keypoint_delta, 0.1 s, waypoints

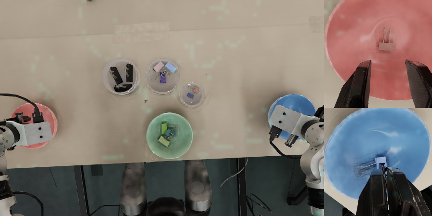R 344 629 -44, 13 98 18, 39 -22 90, 3. L -368 656 -63, -8 99 8, 5 9 -100, 32. Camera 722, -1 100 -2, 100 1 0

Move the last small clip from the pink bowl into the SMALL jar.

R415500513499497519493498511 L492535504499499502503501494
